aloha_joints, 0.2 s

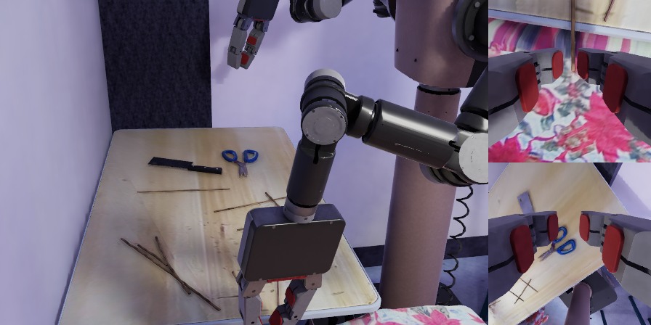R joints -23 118 -86 104 -43 -147 -157, 430 -420 260, 32 -2 -95, -67 -72 -21, 37. L joints -130 -71 109 -75 -37 98 66, 495 456 15, 14 -19 -97, -98 -14 -11, 26. Camera 632 1169 659, -13 -90 -41, -99 14 0
[-2.263, -1.239, 1.899, -1.300, -0.638, 1.709, 1.145, 0.24, -0.398, 2.051, -1.504, 1.810, -0.756, -2.566, -2.739, 0.34]

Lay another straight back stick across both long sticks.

[-2.253, -1.240, 1.901, -1.292, -0.636, 1.694, 1.159, 0.22, -0.398, 2.051, -1.504, 1.810, -0.756, -2.566, -2.739, 0.33]
